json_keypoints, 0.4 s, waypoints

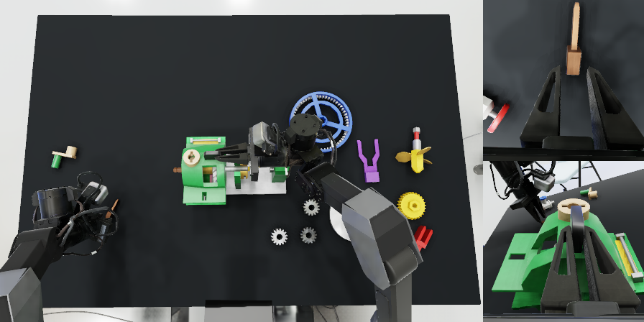R 431 51 180, -2 100 1, 96 2 -28, 9. L 290 355 38, 16 -8 -98, -38 -92 1, 20. Camera 325 3 853, 14 0 -99, 0 -100 0
{"right": {"points": [433.5, -68.5, 178.9, 417.1, 51.1, 183.9, 444.8, 51.8, 175.8]}, "left": {"points": [270.5, 363.7, 155.9, 282.3, 336.3, 38.0, 297.6, 373.1, 37.7]}}

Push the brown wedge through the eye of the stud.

{"right": {"points": [423.5, -68.8, 174.5, 411.2, 51.0, 177.2, 431.0, 51.4, 173.9]}, "left": {"points": [270.8, 363.9, 156.1, 282.6, 336.5, 38.2, 297.7, 373.1, 37.9]}}
